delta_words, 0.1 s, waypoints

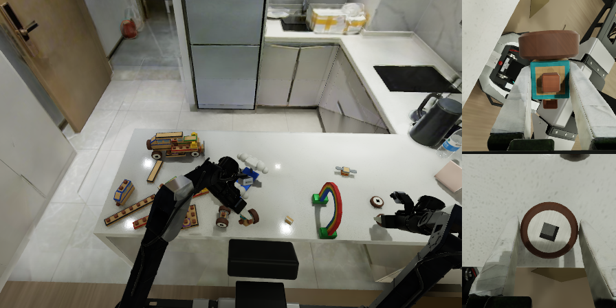R 615 897 414, 2 86 51, 100 -1 -2, 51. L 52 778 375, 61 74 -27, 47 -62 -63, 31. Camera 957, 0 77 64, 100 -1 0

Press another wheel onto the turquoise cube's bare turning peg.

R left 6 up 9 near 7 tipaway 0 close 40 L left 2 down 3 away 5 tipnear 1 ccw 2 close 31
